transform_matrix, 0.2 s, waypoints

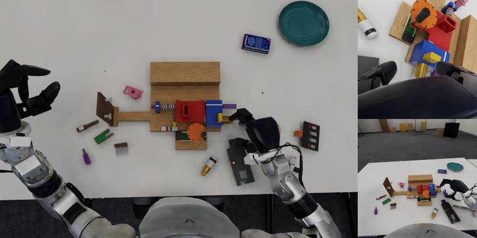R 285 -132 108, 19 63 -76, 83 31 46, 55, tips -22 48 120, -23 117 120, -53 46 56. L 318 262 388, 59 -79 -15, 47 19 86, 22, tips 7 68 123, 12 106 121, 51 52 62. Camera 147 23 832, 22 1 -98, 3 -100 0
right matrix: -0.521 0.832 0.190 0.285 0.716 0.305 0.628 -0.132 0.464 0.463 -0.755 0.108; gripper: 0.055; thumb: -0.022 0.048 0.120; index: -0.023 0.117 0.120; middle: -0.053 0.046 0.056
left matrix: 0.657 0.468 0.592 0.318 0.582 0.185 -0.792 0.262 -0.480 0.864 -0.151 0.388; gripper: 0.022; thumb: 0.007 0.068 0.123; index: 0.012 0.106 0.121; middle: 0.051 0.052 0.062

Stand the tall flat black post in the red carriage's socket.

right matrix: -0.730 0.633 0.257 0.267 0.650 0.530 0.544 -0.136 0.209 0.564 -0.799 0.109; gripper: 0.070; thumb: -0.022 0.045 0.120; index: -0.024 0.120 0.120
left matrix: 0.656 0.469 0.591 0.318 0.581 0.185 -0.792 0.262 -0.481 0.863 -0.151 0.388; gripper: 0.028; index: 0.012 0.105 0.121
